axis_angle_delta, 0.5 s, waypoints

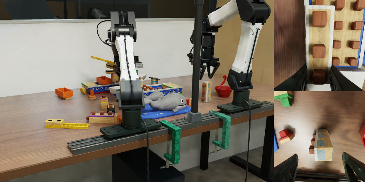R 221 -254 119, 2 1 -100, 12 -99 0, 67. L 441 49 85, 1 -27 -96, -100 0 -1, 32. Camera -784 651 379, 86 -46 -24, -47 -88 0

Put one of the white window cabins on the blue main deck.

right position: -0.8 -0.1 -1.9; rotation: -0.11 0.95 0.29 1.7; gripper: 6.6
left position: 0.0 0.0 -0.4; rotation: 0.40 -0.90 0.15 0.2; gripper: 2.0
